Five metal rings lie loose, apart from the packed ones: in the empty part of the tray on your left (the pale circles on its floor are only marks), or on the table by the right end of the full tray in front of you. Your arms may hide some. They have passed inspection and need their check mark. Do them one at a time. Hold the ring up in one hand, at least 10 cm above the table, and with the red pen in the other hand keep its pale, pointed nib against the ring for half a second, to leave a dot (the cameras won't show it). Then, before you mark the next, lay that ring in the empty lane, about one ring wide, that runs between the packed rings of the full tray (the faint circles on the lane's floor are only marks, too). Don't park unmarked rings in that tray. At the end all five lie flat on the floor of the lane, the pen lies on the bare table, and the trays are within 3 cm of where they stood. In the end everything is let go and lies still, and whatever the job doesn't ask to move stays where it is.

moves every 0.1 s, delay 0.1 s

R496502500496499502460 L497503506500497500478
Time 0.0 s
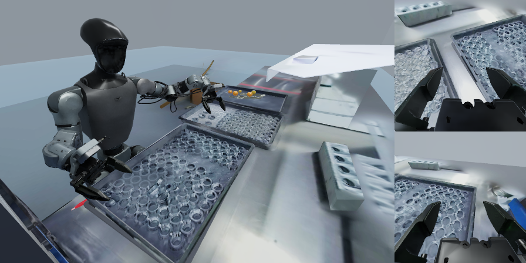C532 R453585323591532473471502404082e395597365 L524590440536561429414493450082e464576470

R492504500493498505460 L494505512501495501478
R483507499483496511460 L486511527501488501487
R476508499474494516478 L480515539502483501500
R470511500468492519490 L474518550503478500500e457515517
R469509500465491520500 L474516555504476499500e456512514
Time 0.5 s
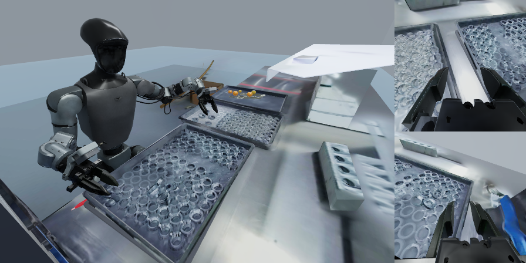C532 R446590324586541471478479405028e386596367 L517597451543565437423490437061e456580473

R463509505467486522500 L473516556505476500500
R459508511469483523500 L473516555505476501500
R452509521476477525500 L471520558508476504500
R449508530483474526500 L470521560509476505500
R445508537490471527500 L473522553509479506500
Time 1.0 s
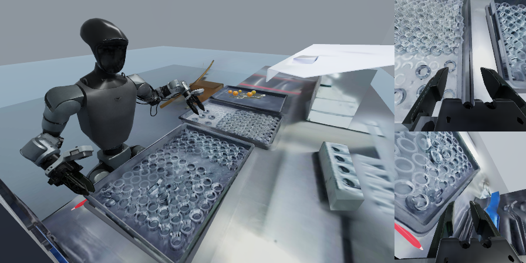C532 R426599330574560471516442420027e364589377 L505607474558571461450493413061e439584477

R443509540494471528500 L476522546508482505500
R456519531501475527500 L485520530505489504500
R469530520507481526500 L491518518503494502500
R483536509511489523500e492483471 L496510509503497501500
R488538504512495521500e496485465 L496506505
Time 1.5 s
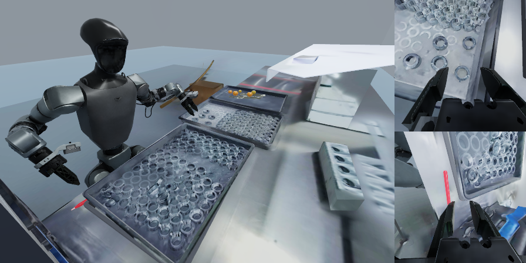C532 R408608344551586496565458436027e352575381 L498615488561576477468497405061e432586476

R493529501510499515500 L497502504
R495521499507501510500 L497502503
R494511498503502506500 L497502503
R494505497501501504500e498493495 L497502503
R495501497e497492497 L497502503
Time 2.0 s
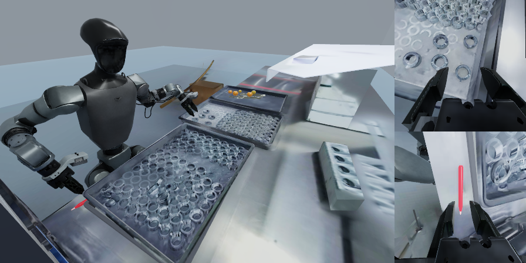C532 R406618346536593509574478436027e352572371 L498616488561576478469498405061e432586476

R496500497 L497501502
R498499498 L497501502
R497499497 L497501502
R497499497 L497501503
R497499497 L497501503
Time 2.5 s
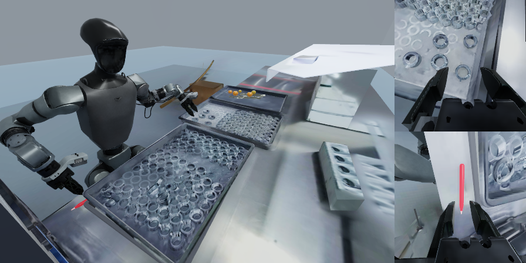C532 R406618346535593509574479436027e352571370 L498616488561576478469498405061e432586475

R497499497 L498501502
R497499497 L499501502
R498498497 L499501502
R499499498
hold
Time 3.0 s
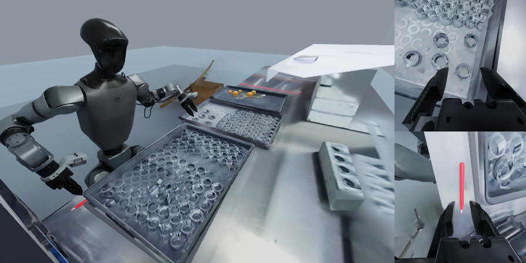C532 R405618345534593509574479436027e352571370 L497616488561577479469498405061e432586475

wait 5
R500503499 L501503500
R501507499501499501500 L501507499
R503515499502497501500 L502514498
R504521499502496502500e505501486 L503521498
R502521500502497502500e504501489 L502521498
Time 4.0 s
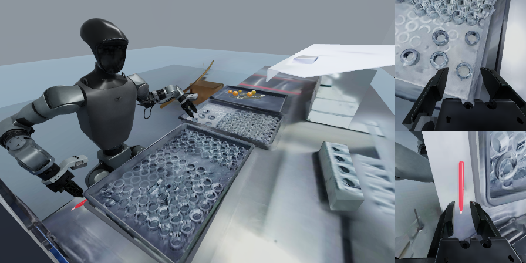C532 R406621344534593510574480436027e352572369 L498619489560577480469499405061e432587475

R500519501 L501518499
R500514501 L500513499
R500512501 L501510499
R500507501 L501506498
R500504501 L501503498
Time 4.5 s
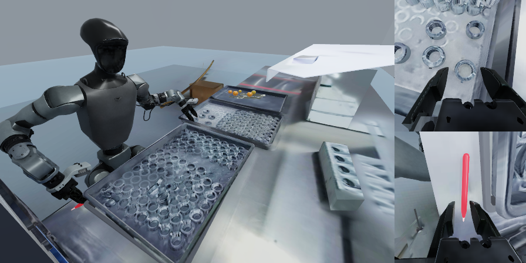C532 R406627344532594513576482437027e354572366 L498626489560577480469499405061e432589473

R500503501 L501501498
R500503501
R500503501
R500503501
R500503501
R500503501
R500503501
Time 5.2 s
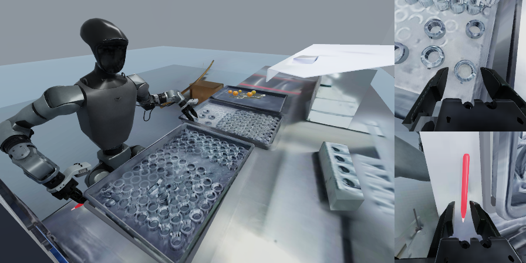C532 R406627344532594513576482438027e354573366 L498626488560577479469499405061e433589473

R500502501
R500503501
R500503501
R500503501
R501504501505502505492
R502505500511503509492
R500505500510503508495
R498504502506503504500
R497504503503502502500
R497503503
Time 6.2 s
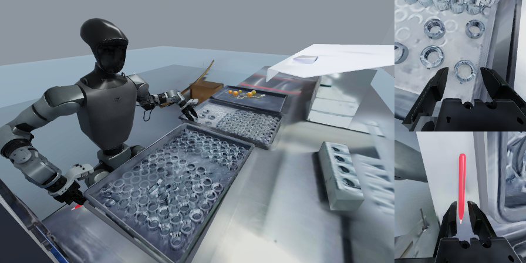C532 R408628344527594519576492436019e357574362 L498626488560577479469499405061e433589473

R497503503
R498503503
R498503503
R498503503
R498503502
R498503502
R498503503
R498503503
R498503503
R498503503501500501482 L500500500500500500460
R498503503501500501482 L500500500500500500460
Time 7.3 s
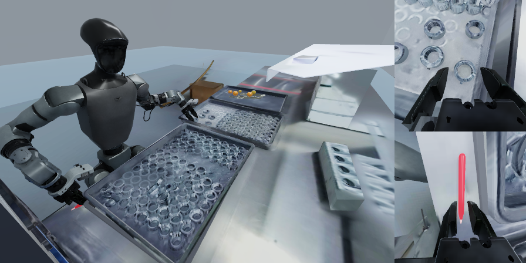C532 R407628344526594520576493436015e357574361 L498626488560577479469499405054e433589473

R500503501500501500490 L500500500500500500460
R500503501500501500491 L500500500499500500460
R499503501500501500490 L499500500499500500460
R499503501 L499500500500500500460
R500503501
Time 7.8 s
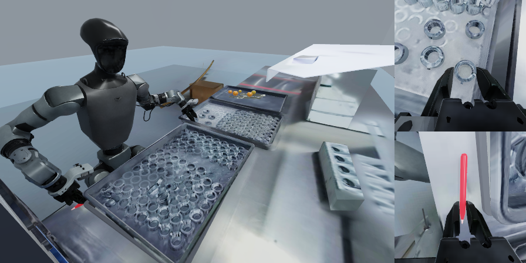C532 R407628344525594521576494436011e357574362 L498626488560577479469499405040e433589473

R500503501
R500503501
R499503501
R498498502 L500494501
R497494503 L500489501
R495480504 L500474501
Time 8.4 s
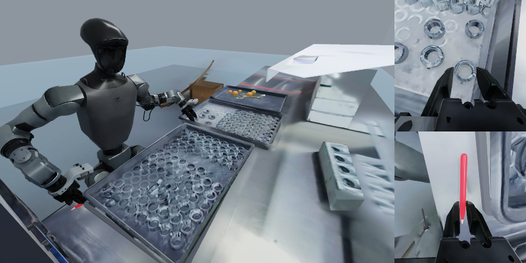C532 R406628344525595520576494435011e356573362 L498626488560577480469499405040e432589473

R497466504e490474497 L502461500
R500453502e490468493 L502456479497508495490
R505447501 L501457458494515492490
R513444501502501495490 L499464437492522488490
R516443502504502494490 L498469428492525486490
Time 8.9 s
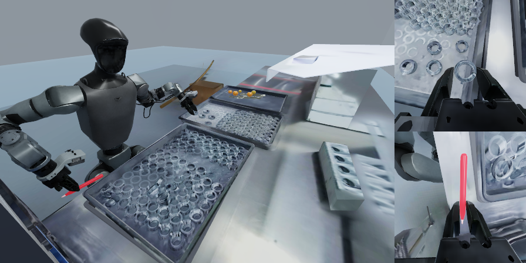C532 R405612345524595521575495435011e353564361 L498611480561573471459498409040e431587475

R536460511513507486490e507489483 L497472423491527485490
R555477519521511479490e513498480 L497473421491528485490
R567489525527515474490 L496473421491529485490
R569493526529516474490 L495474420492529485490
R566495527530516475490 L495474421492529486490
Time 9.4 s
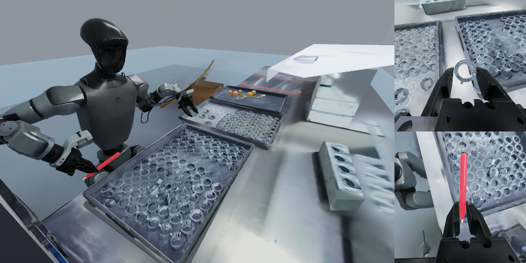C532 R425597351552577536565491424011e358565354 L497599448558554439427501431040e430592470

R565497527530515476490 L494475420491529486490
R566496527531514477490 L494476422492528486490
R566495527531513478490 L492476421492529486490
R565488527534509483490 L492476421492529486490
R564480526535505486490 L492477422492529486490
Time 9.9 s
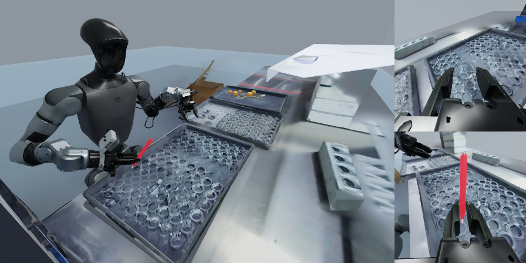C532 R456593361584530545544508411011e373584354 L495587415536534413407513466040e441596463

R559471525538499493490 L493481430493526488490
R553468524539494499490 L494484436495523489490
R549464523540490502490 L496490457497515493490
R548462522540489502490 L497495474499509495490
R542465519537490502490 L499499489500504498490
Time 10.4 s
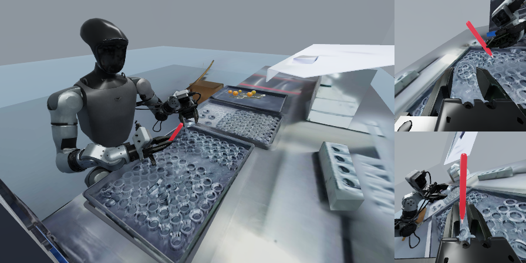C532 R482579369585494552548551429011e399593357 L492579389510521403404526496040e456596453

R538468517532491501490 L500498494
R526476513523493500490 L501497497
R518481511515495500490 L501497498
R508488508507496499490 L501497498
R504489508502497498490 L501497498
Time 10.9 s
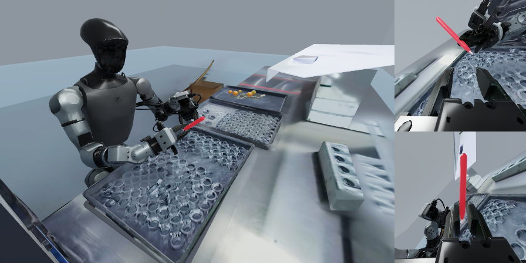C532 R495571373582476552550575457011e414591360 L492580387508521402404527498040e457596453

R501490507500497497490 L500497498
R501489508500497497490 L501497498
R501489508500497497490 L501497498
R501490508499497497490 L501497498
R501490509499497496490 L500497498
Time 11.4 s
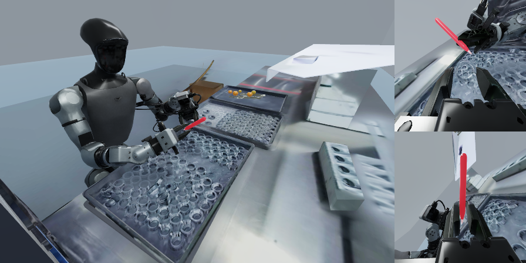C532 R495571373582475552549576459011e415591360 L492580387508521402404527498040e457596453

R501490508499497496490 L500497498
R501490508499497497490 L500497498
R501491508499498497490 L500497498
R501490508498498497490 L500497498
R500490508499498497490 L500498498
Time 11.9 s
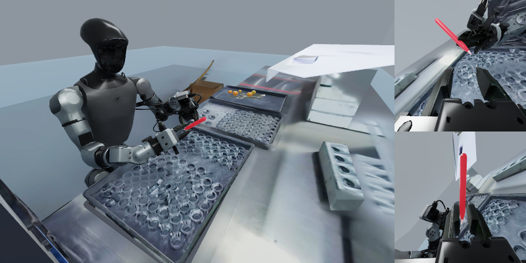C532 R495571373582475552550577459011e415591360 L492580387508521402404527498040e457596453

R500490508498497497490 L500498498
R500489508499497496490 L501498499
R500490509499497497490e506499504 L501498499
R501490509499497497490 L501498499
R501491508498498497490
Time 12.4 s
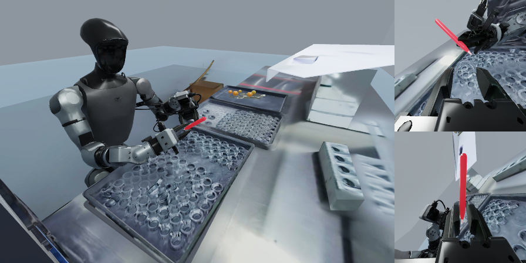C532 R495571373582475552550577459011e415591361 L492579387507520402404528499040e457596453

R500490507498498496490
R500489508498497496490
R500489508499497496490
R501490508499498497490
R501490508498498497490
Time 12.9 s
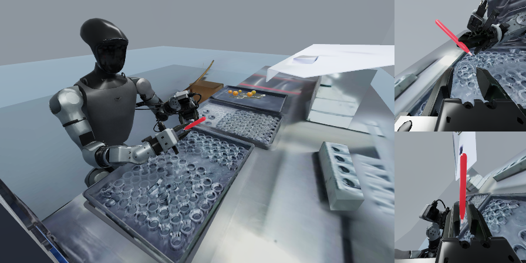C532 R495570373581474552550576459011e416591361 L492579387507520402404528499040e457596452

R501490508498498497490
R500490508498497497490
R501490508498497497490
R501490508499497497490
R501490508499497496490
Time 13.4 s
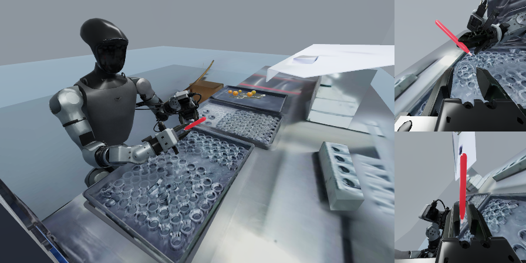C532 R495570373582475552550577459011e416591361 L492579387507520402404528499040e457596452

R500490508499498497490
R501490508499498497490
R501490508498498497490
R500490509499497496490
R500490509499497496490
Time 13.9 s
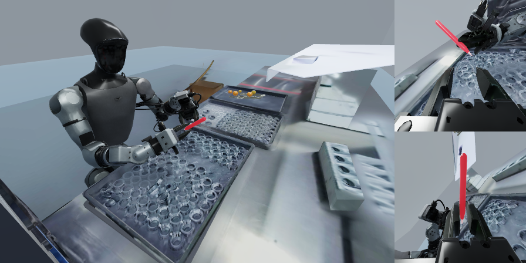C532 R495571373582475552549577459011e416591361 L492579387507520402404528499040e457596452

R500490509499497496490 L499501495
R501491509498497497490 L499503490
R501491508498497497490 L498504487
R501492508498497497490 L498504487
R501492508499498497490 L499503492
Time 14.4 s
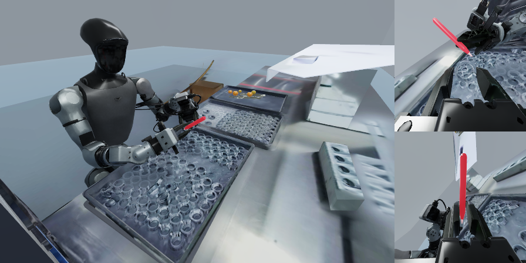C532 R495570373581474552550576459011e416591361 L492580384508520402404529499040e458596451

R501491509499498497490 L499502496
R501491508499498497490
R501490508498497497490
R501490508498497497490
R501490509498497497490
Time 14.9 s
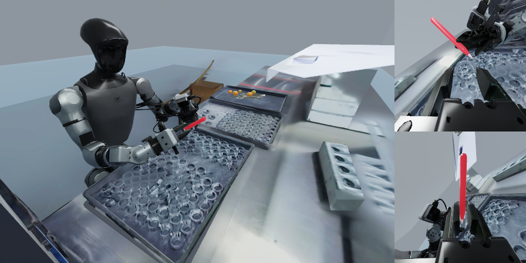C532 R495570373582474552550576459011e416591361 L492580382508521402404528499040e458596450

R500491509499497497490
R500491509499498497490
R500491509499497497490
R501490509499497497490
R501490508498497497490
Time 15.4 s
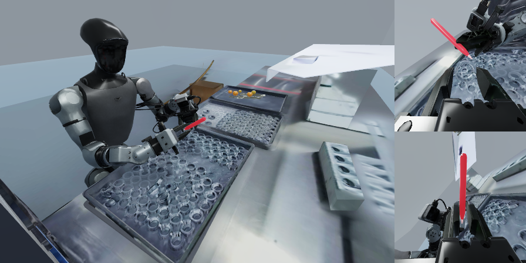C532 R495571373582475552550577459011e416591362 L491580382507520402404528499040e458596450

R501490508498497497490
R500490508499497497490
R500490509499497497490
R501490508499497497490
R501490508499498497490 L499500498
R501490508499498497490 L499500495
R500490508499498496490 L498498493
R500489509499497496490 L498496492
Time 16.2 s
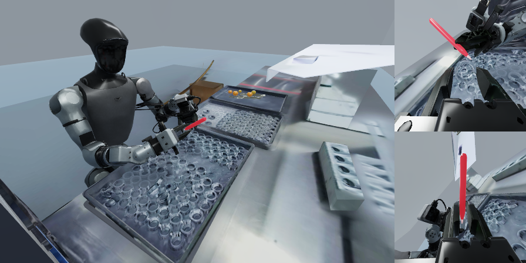C532 R496571373582475552549577459011e416591361 L491580381507520402404528499040e458596449

R500489509499497496490 L497496493
R500489509499497496490 L498496494
R500489509499497496490 L498497496
R500490509499497497490 L499497498
R500491510498496497490 L499497499
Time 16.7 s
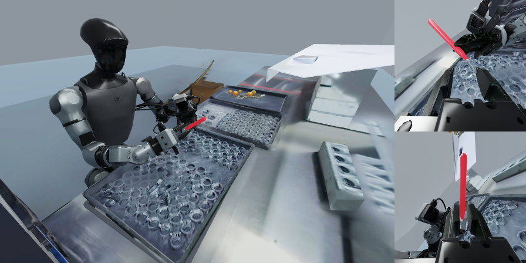C532 R495570372582474551550576459011e416591361 L491580379508521403404527498040e459596448

R500491510498496497490 L499497499
R500491510499497497490 L499497499
R501492510499497498490 L499498499
R501491510499497498490 L499498499
R501491510498497497490 L499497499
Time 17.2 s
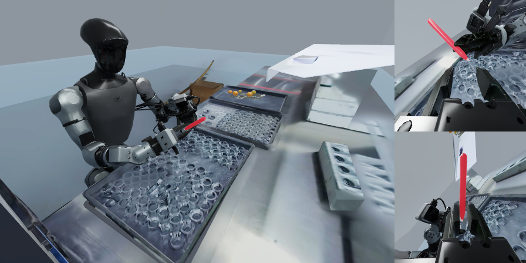C532 R495570372582474551550576459011e416591361 L491579379508521403404527498040e459596448

R500491511499496497490 L499497499
R500491511499496497490 L499497499
R500491510499497497490 L499498499
R501491510498497497490 L499498499
R501491510498497497490 L499498499
R501491510498497497490 L499498499
R501491510498497497490 L499498499
R500492511498497498490 L499498499
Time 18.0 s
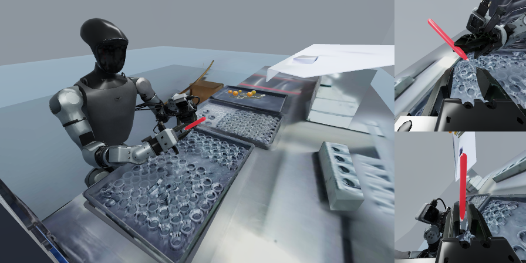C532 R495570372582474551550576459011e416591361 L490579379508521403404528498040e459596448

R500494509499497498490
R500496506
R500496502
R500496501
R500496501
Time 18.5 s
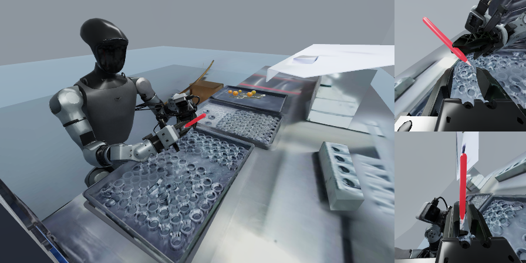C532 R495569374580474554552575459011e416591361 L490579379508520402404528498040e459596448

R501497501
R501497501
R501497501
R501496501
R501496502
R500497501
R500498501
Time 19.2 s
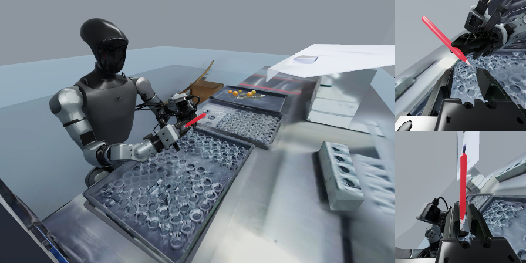C532 R496568375580473554553575459011e417590361 L490579379508520402404528498040e459596448

R500498501
R500498501
R500498501
R500498501
R500498501
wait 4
L501502505
L503504510
L504506513
L504506513
L502503509
L502501505
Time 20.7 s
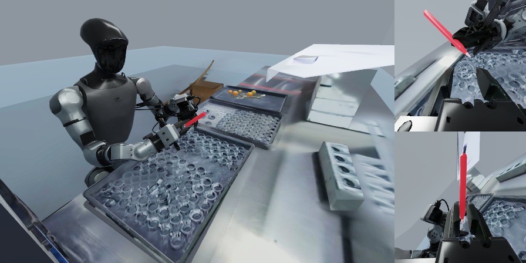C532 R496568375580473554553574459011e417590361 L491581383508520402404528498040e457597450

hold
hold
hold
hold
hold
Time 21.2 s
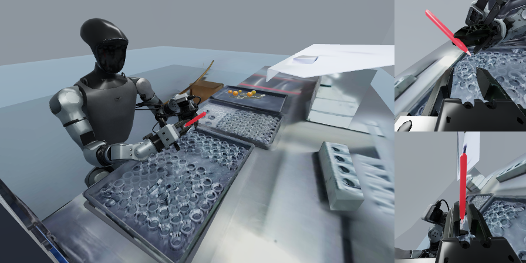C532 R496568375580473554553574459011e417590361 L492581383508520402404529498040e457596450

hold
hold
L499496500
L499491500
L498489497
L497490494
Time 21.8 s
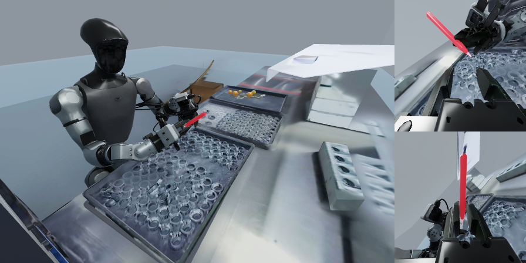C532 R496568375580473554553574459011e417590361 L491579383508520402404528499040e458596450

L497493493
L497495492
L498498495
L498498497
L499498498
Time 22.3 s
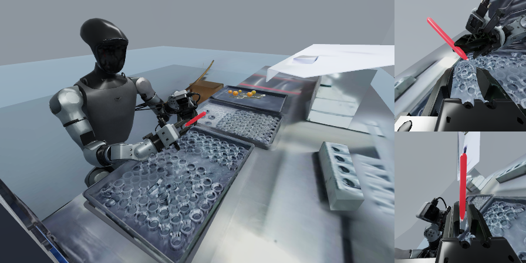C532 R496568374580472554553574459011e417590361 L491577381508521403404527498040e460595449

L499498498
L499498498
L499498498
L499498498
L499498498
L499498499
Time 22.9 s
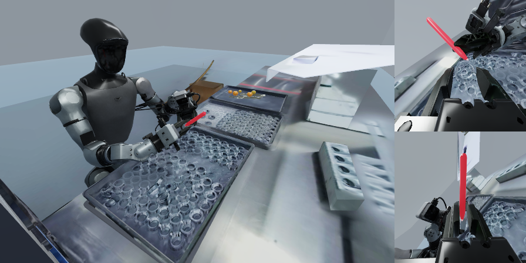C532 R496568374580472554553574459011e417590361 L491577381508521403404527498040e460595449

L499498499
L499498499
L499498499
L499498500
hold
hold
L499498500
L499498500
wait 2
L501502504
L503505508
L518520502505491506490
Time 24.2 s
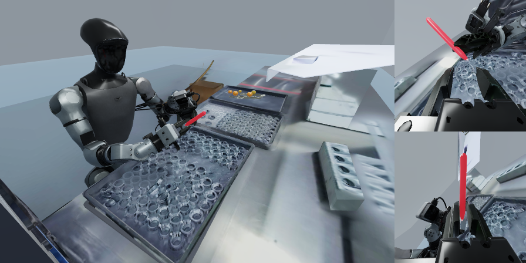C532 R495568375579473554553574459011e417590361 L491577382508521402404528499040e460595448

R501499497 L534534494511482512490
R501498496 L547549483518472519490
R501497495 L551557478522468524490
R501497495 L551562475524466526490
R501497495 L551566477526465526490
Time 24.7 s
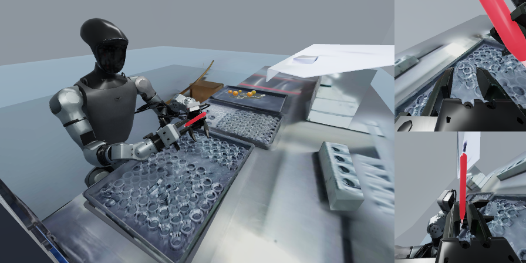C532 R495569376579474556553575460011e417590362 L505588373528538412404512474040e465593438

R501497495 L546564483525468524490
R501497495 L541559487523471522490
R501497495 L530547496518478516490
R501497495 L519537500514485512490
R500497496 L510523505509492506490
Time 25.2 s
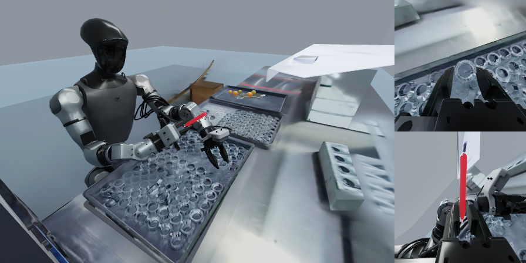C532 R495569376579474555553575460011e417590362 L522607363542569441420498440040e470581416

R500498497 L503513504505496503490
R500499498 L500506504503498500490
L500503502
L500503503
L500503503
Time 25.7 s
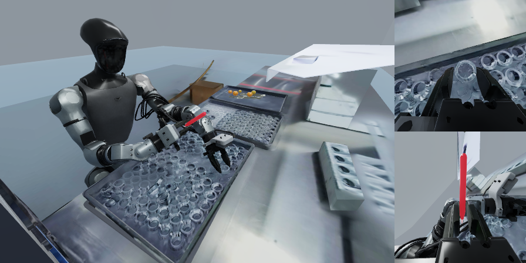C532 R496568375579473554553575460011e417590361 L524611363542573446423497436040e471578413

L499503503
L500503503
L500503503
L500503503
L500503503
L500503503
L500502503
L502506504
L504510504
